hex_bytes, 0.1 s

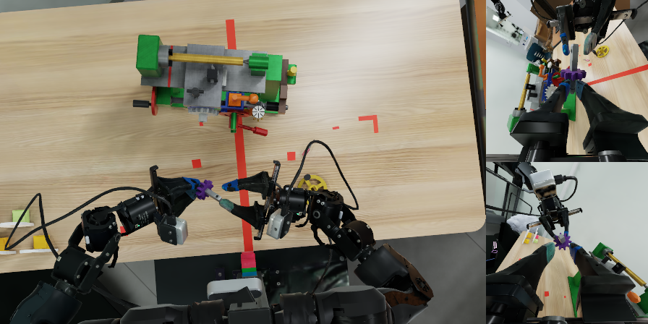R -36 1191 37, -97 -18 13, 20 -49 85, 24. L -89 1205 55, 81 41 41, 1 70 -72, 10. Camera 1470, 0 100 8, 100 0 0

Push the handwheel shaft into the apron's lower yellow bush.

8027F982C800800800BC0800800800800800800FFF
